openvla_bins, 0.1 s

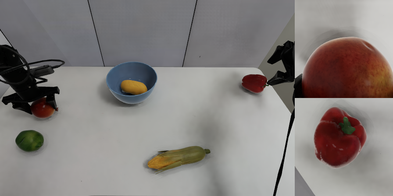R 472 -100 603, -12 41 90, -34 84 -43, 98. L -384 36 585, -1 65 76, 95 -22 20, 74. Camera 521, 0 -65 -76

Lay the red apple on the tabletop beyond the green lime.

128 128 128 128 128 128 253 128 128 128 128 128 127 244
